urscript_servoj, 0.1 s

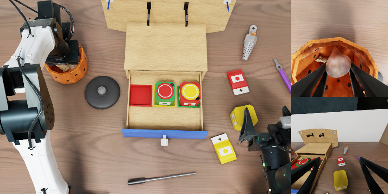R joints -2 1 1 -5 -6 1, 242 -245 193, 100 5 -7, 5 -100 -3, 91. L joints 5 128 95 -45 1 4, 465 299 43, 20 1 -98, 3 -100 0, 45. Camera 11 34 915, 35 2 -94, 1 -100 -2
servoj([-0.0420, 0.0134, 0.0188, -0.0801, -0.1098, 0.0177]) # right
rq_move(0) # right
servoj([0.0855, 2.2299, 1.6524, -0.7930, 0.0100, 0.0766]) # left
rq_move(129) # left

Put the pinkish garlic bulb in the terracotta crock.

servoj([0.0897, 2.2301, 1.6404, -0.7931, 0.0099, 0.0880]) # left
rq_move(87) # left
